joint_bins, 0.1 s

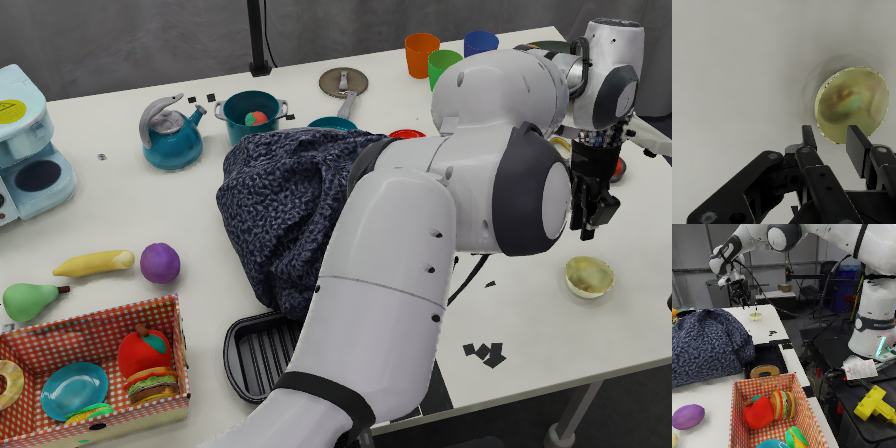R joints -32 61 -26 -61 13 107 -142, 460 -555 97, -27 2 -96, -96 0 27, 30. Camera -175 33 965, 64 -17 -75, -25 -97 0

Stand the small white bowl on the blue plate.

128 129 129 127 128 131 128 87
